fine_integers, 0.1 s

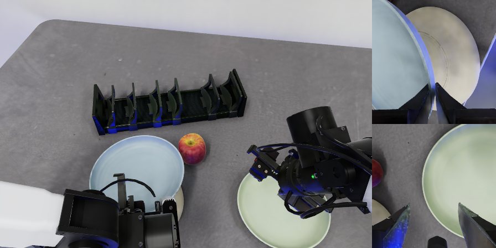R 254 -177 113, 35 23 -91, -37 -85 -36, 52. L 158 69 89, 54 8 -84, -80 -23 -55, 5. Camera -27 -59 615, 62 10 -78, 16 -99 0
25443,-17731,11318,-27222,6285,-4215,5215,15850,6887,8867,-21175,16280,-5590,484

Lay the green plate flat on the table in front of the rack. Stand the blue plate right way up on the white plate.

25443,-17731,11318,-27222,6285,-4215,5293,15015,7335,8342,-20523,16450,-5366,0
